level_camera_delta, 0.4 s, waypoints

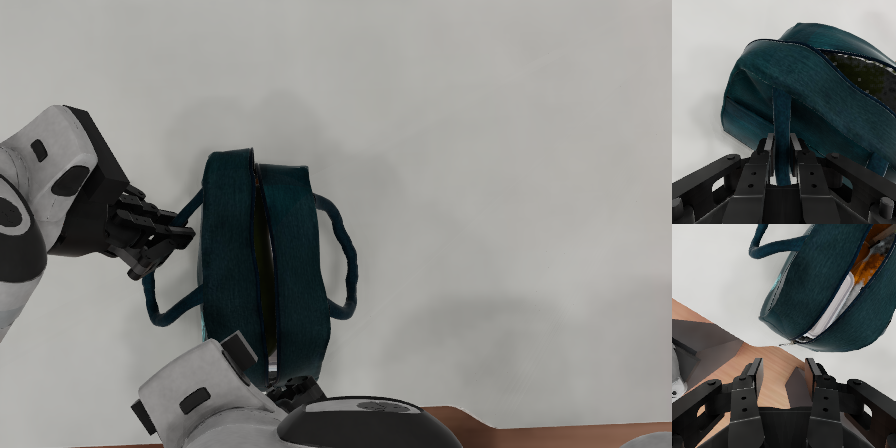R -71 809 12, -5 98 21, 82 -8 56, 38. L -160 858 190, 59 81 6, 52 -32 -79, 12. Camera 1010, 0 97 22, 100 0 0

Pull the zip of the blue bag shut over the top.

R505562496499562509500 L501498500500502501488
